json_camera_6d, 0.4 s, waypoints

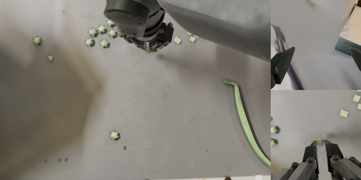R 27 -80 860, 8 22 97, 97 21 -13, 15. L -725 -16 680, 45 -56 70, 86 47 -19, 88. Camera 857, -8 -22 -97
{"right": {"position": [0.027, -0.080, 0.860], "rotation": [0.235, -0.953, 0.193, 0.968, 0.212, -0.132], "gripper": 0.015}, "left": {"position": [-0.725, -0.016, 0.680], "rotation": [0.221, -0.686, -0.693, 0.865, 0.467, -0.186], "gripper": 0.088}}

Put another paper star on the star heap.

{"right": {"position": [-0.029, -0.118, 0.870], "rotation": [0.255, -0.948, 0.192, 0.963, 0.232, -0.134], "gripper": 0.013}, "left": {"position": [-0.725, -0.016, 0.680], "rotation": [0.221, -0.686, -0.693, 0.865, 0.467, -0.186], "gripper": 0.088}}
